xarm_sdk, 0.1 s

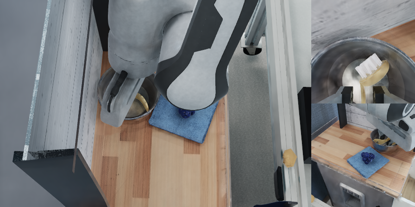R 446 -44 33, 8 16 -98, -33 -93 -17, 23. Camera 387 279 798, 2 -37 -93, -100 -5 0
arm.set_servo_cartesian([446.2, -44.4, 32.8, -169.9, -1.5, -19.6])
arm.set_gripper_position(255)

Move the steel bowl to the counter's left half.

arm.set_servo_cartesian([439.8, -54.0, 60.3, -171.0, -0.7, -24.5])
arm.set_gripper_position(271)
